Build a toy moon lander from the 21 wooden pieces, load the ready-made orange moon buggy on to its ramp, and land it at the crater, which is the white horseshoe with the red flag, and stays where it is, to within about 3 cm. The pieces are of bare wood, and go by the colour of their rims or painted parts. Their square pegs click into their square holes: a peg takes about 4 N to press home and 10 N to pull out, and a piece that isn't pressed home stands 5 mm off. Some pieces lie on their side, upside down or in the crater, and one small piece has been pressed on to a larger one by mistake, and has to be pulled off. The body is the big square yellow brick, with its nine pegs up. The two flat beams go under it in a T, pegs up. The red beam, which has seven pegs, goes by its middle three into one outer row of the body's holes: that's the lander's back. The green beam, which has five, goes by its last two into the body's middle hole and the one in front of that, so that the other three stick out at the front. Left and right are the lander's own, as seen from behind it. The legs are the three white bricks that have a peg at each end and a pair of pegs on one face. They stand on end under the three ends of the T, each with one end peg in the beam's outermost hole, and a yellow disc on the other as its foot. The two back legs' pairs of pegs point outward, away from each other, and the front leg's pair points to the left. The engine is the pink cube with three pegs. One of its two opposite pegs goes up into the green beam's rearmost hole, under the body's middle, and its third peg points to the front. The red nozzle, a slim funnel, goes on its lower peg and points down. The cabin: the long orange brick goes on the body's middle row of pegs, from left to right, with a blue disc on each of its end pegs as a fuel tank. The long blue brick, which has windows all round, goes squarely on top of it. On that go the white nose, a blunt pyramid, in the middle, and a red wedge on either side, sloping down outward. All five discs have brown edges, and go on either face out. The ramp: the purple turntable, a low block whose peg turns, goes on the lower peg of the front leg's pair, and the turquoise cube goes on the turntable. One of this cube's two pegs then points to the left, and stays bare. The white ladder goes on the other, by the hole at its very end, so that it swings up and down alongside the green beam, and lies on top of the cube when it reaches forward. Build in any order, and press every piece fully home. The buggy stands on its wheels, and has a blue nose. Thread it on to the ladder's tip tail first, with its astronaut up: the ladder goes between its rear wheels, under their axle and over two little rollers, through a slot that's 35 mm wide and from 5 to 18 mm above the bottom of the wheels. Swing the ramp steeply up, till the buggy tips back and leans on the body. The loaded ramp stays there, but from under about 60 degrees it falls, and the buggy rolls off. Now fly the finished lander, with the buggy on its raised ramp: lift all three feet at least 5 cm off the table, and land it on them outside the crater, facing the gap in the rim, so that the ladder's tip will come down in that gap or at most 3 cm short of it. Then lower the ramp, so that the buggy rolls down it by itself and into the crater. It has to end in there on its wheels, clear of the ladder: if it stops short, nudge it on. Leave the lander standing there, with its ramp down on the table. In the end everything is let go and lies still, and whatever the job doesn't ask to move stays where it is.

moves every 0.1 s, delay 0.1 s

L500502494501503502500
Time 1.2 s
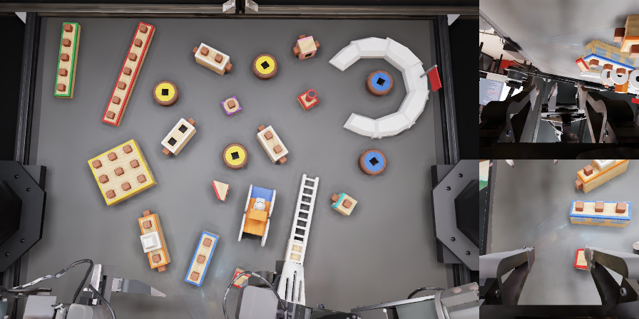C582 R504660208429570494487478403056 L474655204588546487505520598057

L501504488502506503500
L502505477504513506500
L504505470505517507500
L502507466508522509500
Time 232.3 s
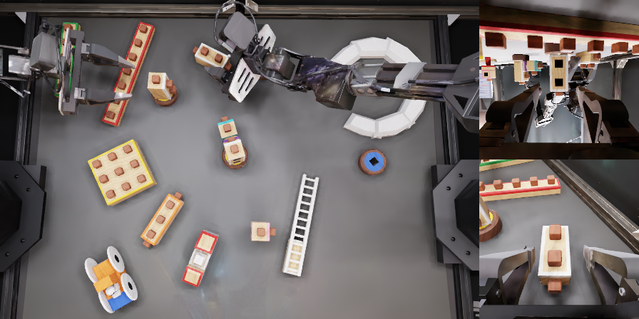C582 R488674325423550539455501411055 L455661306596527497503499600050

R499498499
R499499498
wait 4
R500500500500500500460
R500499500501500500460
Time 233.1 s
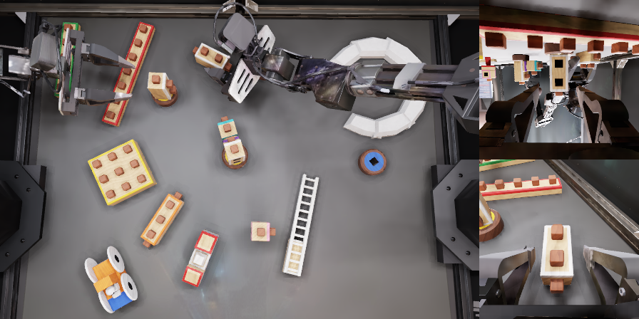C582 R488674325423550539455501411042 L455661306596527497503499600050

R501500501500500500460
R501501500500500500470
R501501500500500500470
R501499502500501500470
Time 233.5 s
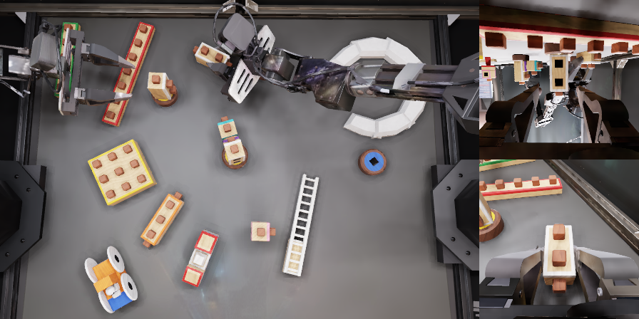C582 R488674325423550539455501411031 L455661306596527497503499600050

R500491501
R499484500
R499469500500499500490
R498454502
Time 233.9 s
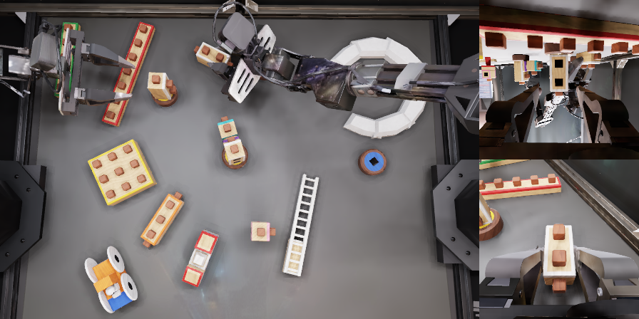C582 R489673325424552539455500411031 L455661306596527497503499600050

R493443505500501503490
R491440510500503504490
R483433499495508508490
R477427489491512511490
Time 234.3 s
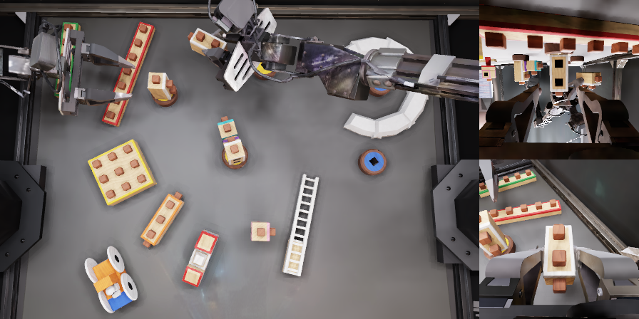C582 R486656326424551540450493414031 L455661306596527497503499600050

R472425471486513513490
R470427458482512514490
R474432451479510514490
R478435448477508513490
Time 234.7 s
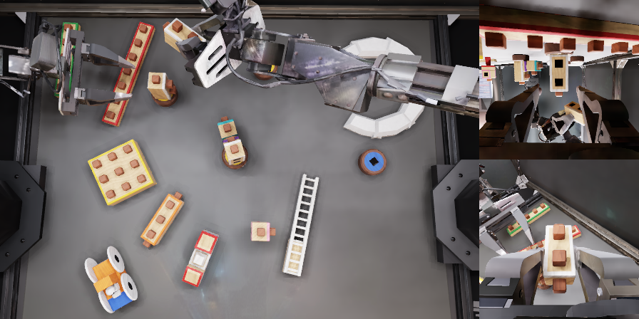C582 R477635313424550541440468427031 L455661306596527497503499600050

R483438445477506512490
R486441441476504511490
R489442438476501509490
R492444436476499508490
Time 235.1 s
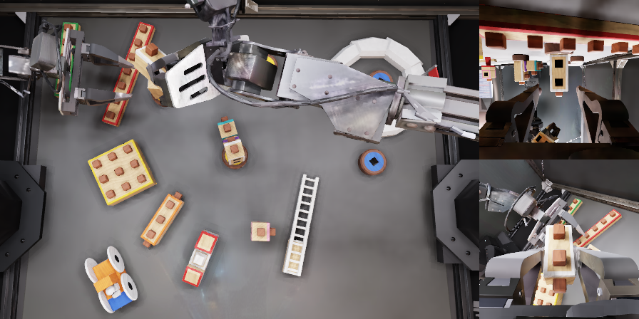C582 R473619293421553531440442444031 L455661306596527497503499600050

R498454442472501505490
R503462449467503502490
R509485477467508497490
R513503502468513493490
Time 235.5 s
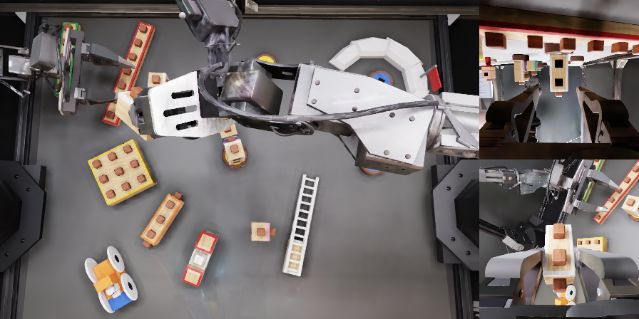C582 R473609274422561512438426473031 L455661306596527497503499600050

R517522530470517489490
R520537551472521486490
R525546558473522484490
R527545556473522485490
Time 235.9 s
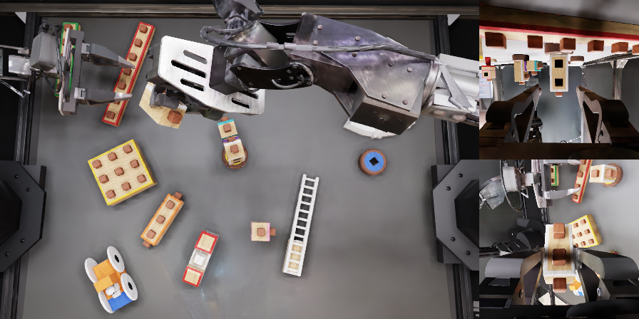C582 R480620287435576505425435515031 L455661306596527497503499600050

R530543551472522486490
R532541548472522486490
R535537546472522487490
R536535543472521488490
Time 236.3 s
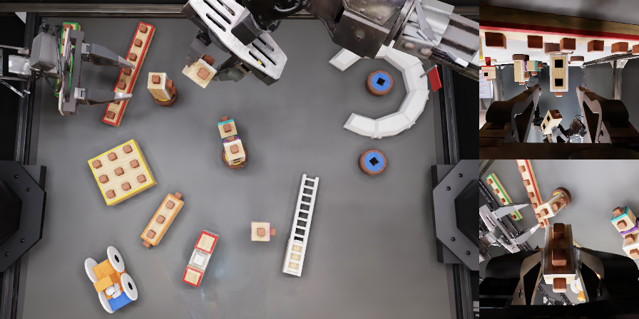C582 R491635303450586493426461554031 L455661306596527497503499600050

R540532540472521489490
R543532537472520490490
R543529531479516493490
R543526525484511495490
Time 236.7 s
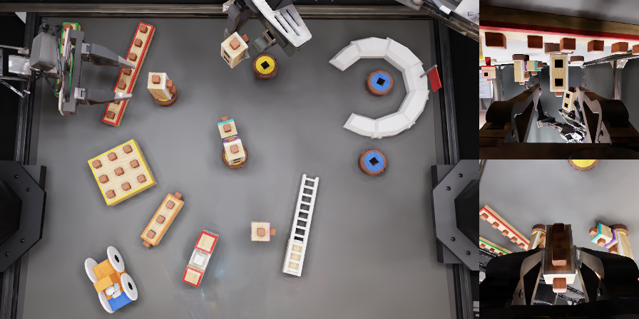C582 R505646317458588478439491579031 L455661306596527497503499600050

R536527514491506497490
R530530506495502498490
R519529502
R513526501
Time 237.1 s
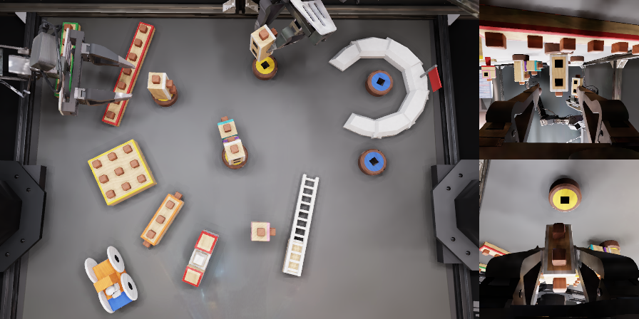C582 R515655321459587474443498582031 L455661306596527497503499600050

R507523500
R505521500
R505517500
R504513500
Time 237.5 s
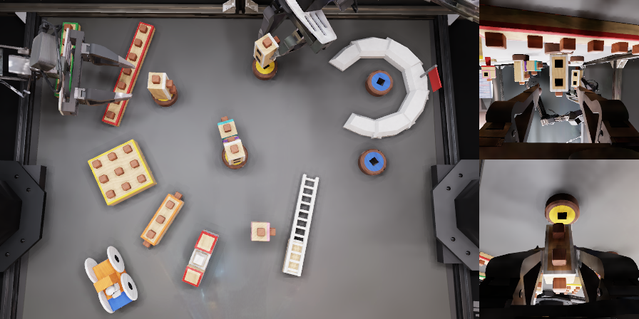C582 R516661321459587474443497582031 L455661306596527497503499600050

R504509500
R504505500
R504504500
R504503500
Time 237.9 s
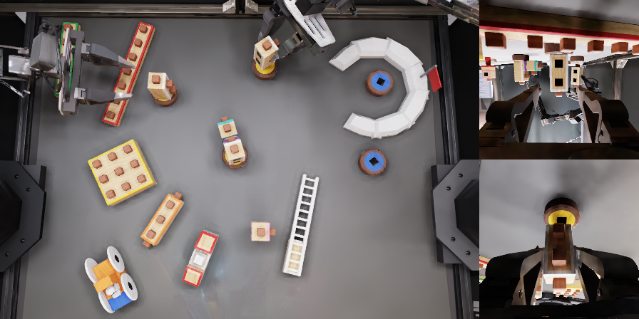C582 R516662321459587474443497582031 L455661306596527498503499600050

R504503501
R504503501
R503503500
R502502500
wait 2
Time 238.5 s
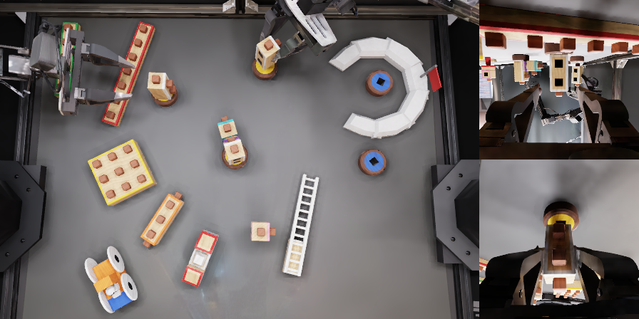C582 R516663321459587473443498582031 L455661306596527498503499600050

hold
hold
R500500501
R499500502
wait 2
R499499502
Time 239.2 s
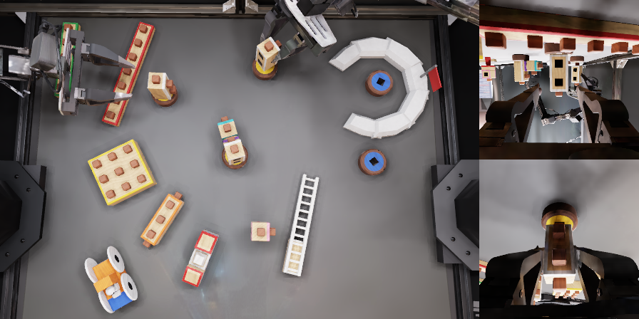C582 R517664321459587472443499582031 L455661306596527498503499600050

R499499502
R499502501
R501505501499501500490
R500506500
R500507499499501499490
R501507499
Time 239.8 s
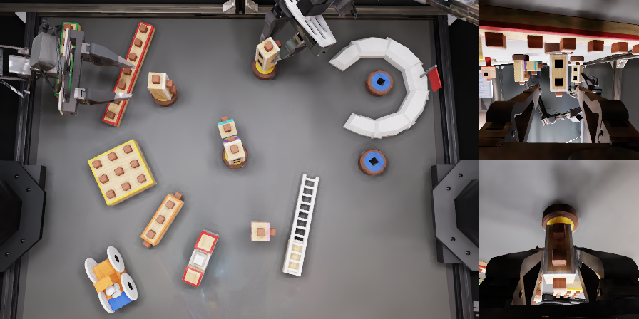C582 R516664321459587472443499582031 L455661306596527498503499600050

R500507498
R501507499
R501507499
R501507499
R500506498
R501506499
R501507499
R501507499
R501506499
R502506499
R502507499
R502507499
R501506499
R501506499
R502507499
R501501500500500500490
R500496501501500500490
R499496499
R498497498
R498497499
R499497499
R498497499
R498498498
R499499498
R499502498500500500490
R500505497499500499490
R500507496
R500507496
R500506496
R501506496
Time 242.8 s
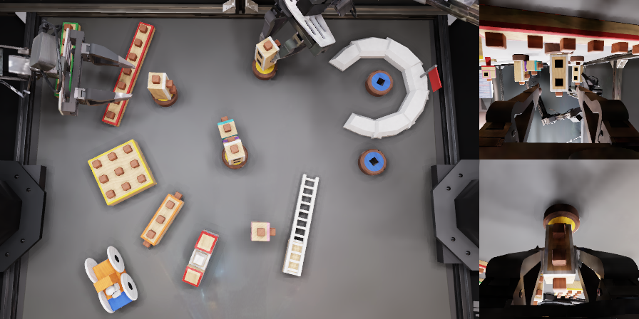C582 R516664321458587473444499583031 L455661306596527497503499600050

R501507496
R501506496
R501506496
R501506496
R501506497
R500505497
R501505496
R501506496
R501506496
R500505497
R501505496
R501505496
R500500497
R500495499501499500490
R501496497500499499490
R502497495
R502497496
R501496496
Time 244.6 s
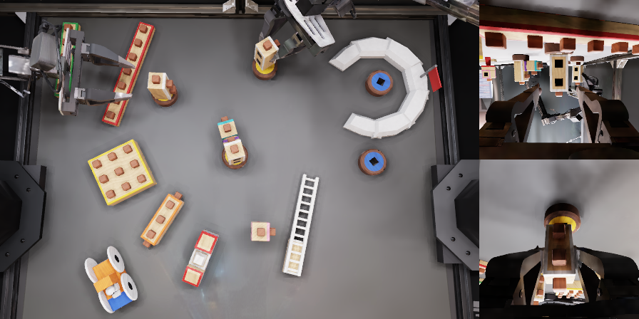C582 R516664322458587473444499583031 L455661306596527497503499600050

R501497496
R501496496
R502499496499498499490
R501502495
R500502496
R501506496498499498490
R501505496
R501506496
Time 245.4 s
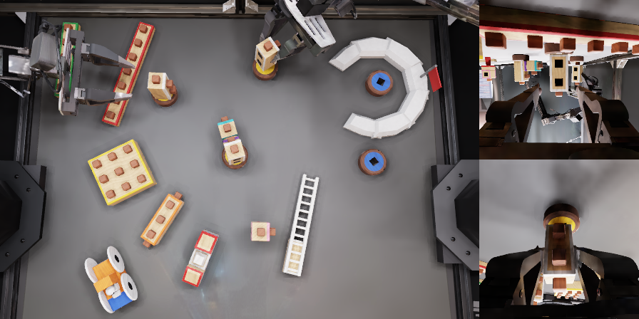C582 R516664321459587473444500583031 L455661306596527497503499600050

R501506495
R501505495
R501506496
R501506496
R501506496
R501506496
R501506495
R501505496
R501505496
R501505496
R501506495
R501505496
R501506497
R501502499500500499490
R500496502500500500490
R500496501
R500496500
R499496501
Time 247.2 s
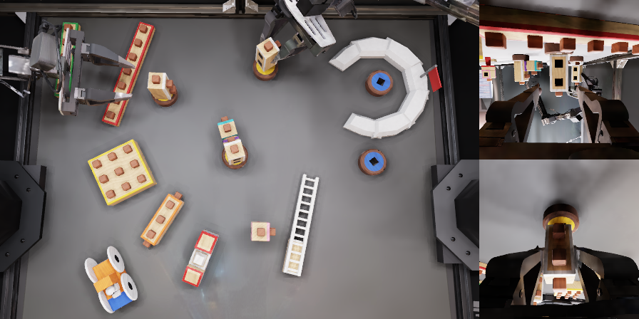C582 R517664321459587472444500583031 L455661306596527497503499600050

R499496501
R499496502
R498495502
R499496501
R498497502
R498497502
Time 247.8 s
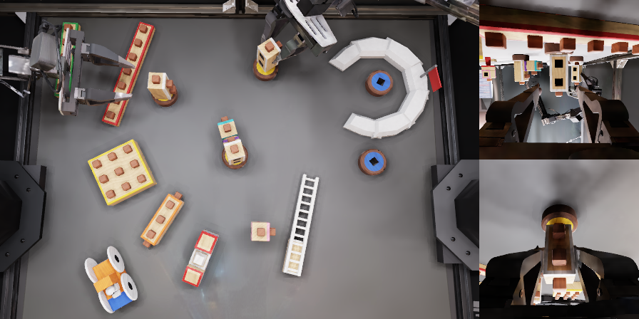C582 R517664321460587471443501582031 L455661306596527497503499600050

R498496503
R498498501
R499498501
hold
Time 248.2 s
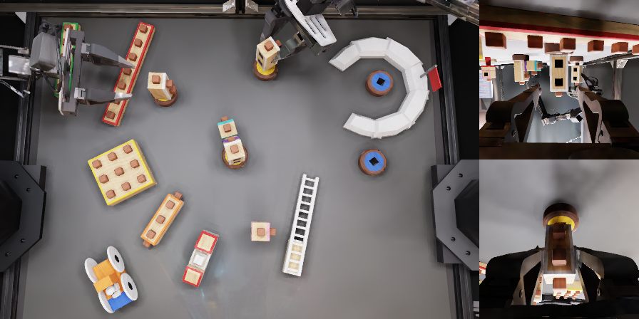C582 R516664321459587472444500583031 L455661306596527497503499600050

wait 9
R500500499
R499499499
R499500499
R499501499
R499501499
R500504498
R500506497
R500508496498499499490
R502509495
R501508495
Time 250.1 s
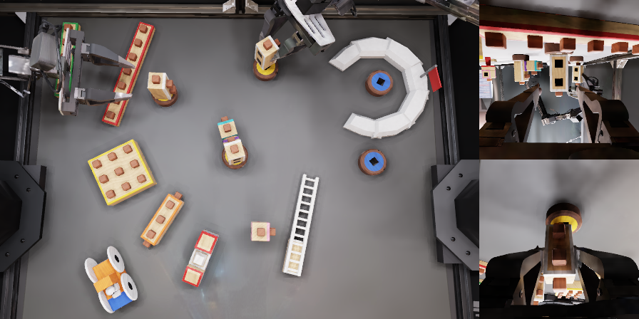C582 R516664321459587472444500583031 L455661306596527497503499600050

R500506497
R501506497
R500506498
R500506498
R500506497
R500505497
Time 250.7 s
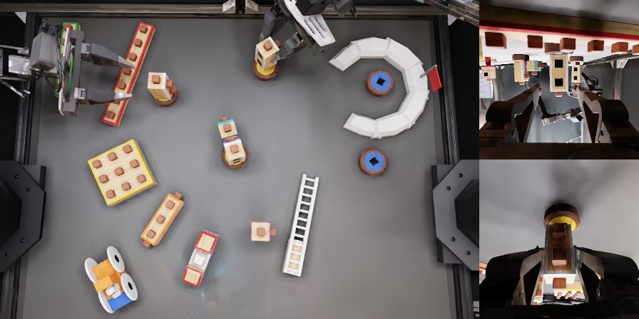C582 R516664321459587471444501583031 L455661306596527497503499600050

R501506497
R501504498
R501505497
R500505497
R500504497
R500505497
R500504497
R500504497
R500504497
R500505497
R500504497
R501505498
R501505498
R501505498
R501505497
R500499498501500500490
R499494499502500501490
R500496498
R500495497501499500490
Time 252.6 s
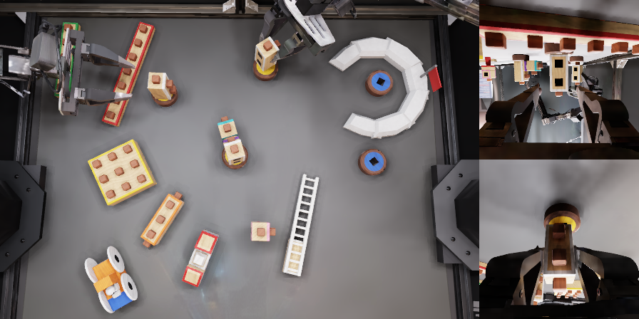C582 R516664321459587472444500583031 L455661306596527497503499600050

R500495497
R500495497
R500495498
R500496498
R501499497500500499490
R501501498
R501503497499500499490
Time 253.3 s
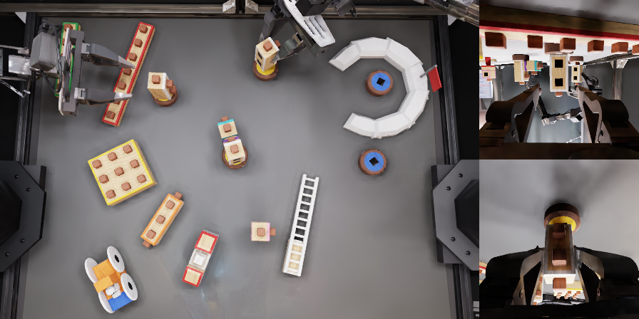C582 R516664321459587472444500583031 L455661306596527497503499600050

R501505497
R501506497
R501505497
R501504497
R501505497
R501505497
R501504497
R501505497
R501504497
R501505497
R501504497
R501505497
R501504497
R501505497
R501499498
R500494499500500500490
R500495497
R500495496
R500495497
R500495498
R499496498
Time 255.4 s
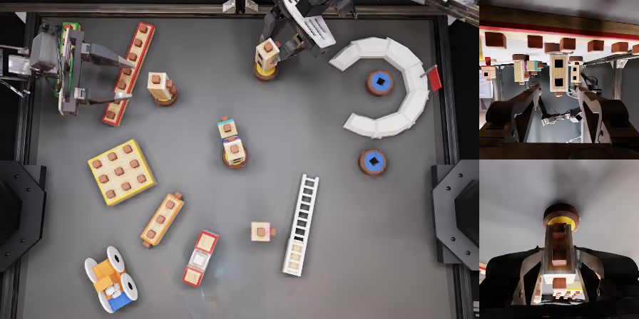C582 R516664320460587472443501583031 L455661306596527497503499600050

R499497498
R499498498499499500490
R500500498
R499504499499500499490
R500506501
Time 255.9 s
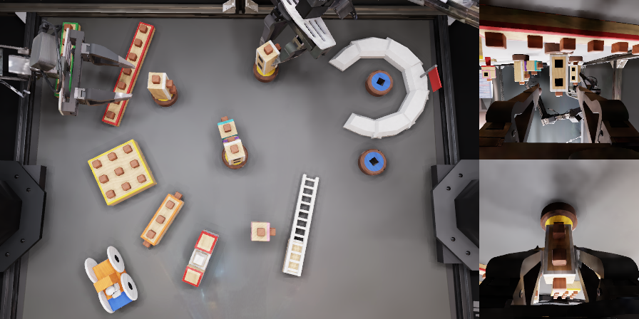C582 R516664319461587471442502582031 L455661306596527497503499600050

R501506502
R501505502
R501505501
R501505501
R501505501
R501505501
R501505502
R501505502
R501504501
R501504501
R500504501
R501504502
R501504501
R501497501
R501491502
R503477499501497500490
R505463497504494501490
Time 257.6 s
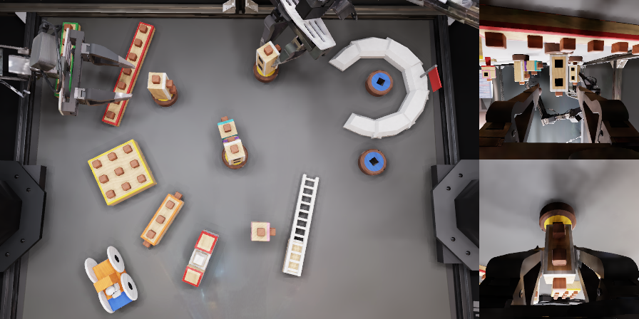C582 R517664318463587469442504582031 L455661306596527497503499600050

R512447494510487504490
R517437491516482506490
R522443487516480506490
R524453486515481505490
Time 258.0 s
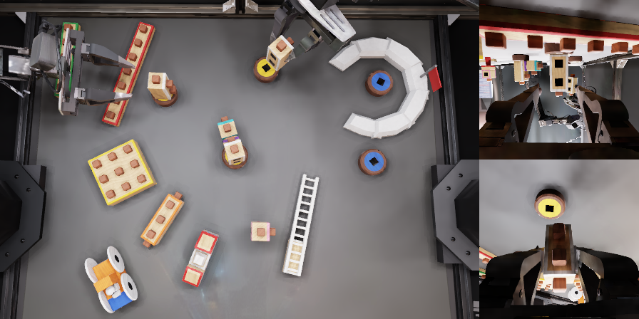C582 R523648315464590474428491569031 L455661306596527497503499600050

R522463487513483504490
R520468488512485503490
R517473490510488503490
R514478491508490502490
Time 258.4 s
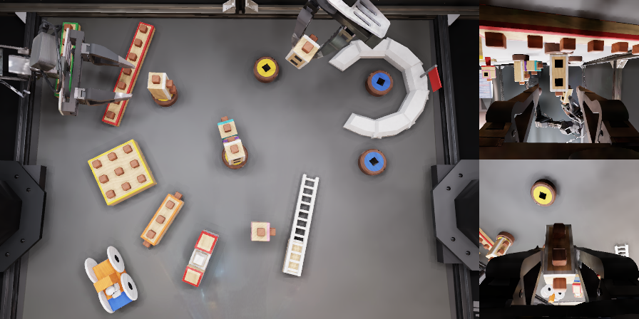C582 R530639311466592479417481552031 L455661306596527497503499600050

R511481494507492502490
R509484495506493502490
R507487497505495502490
R506488497504496501490
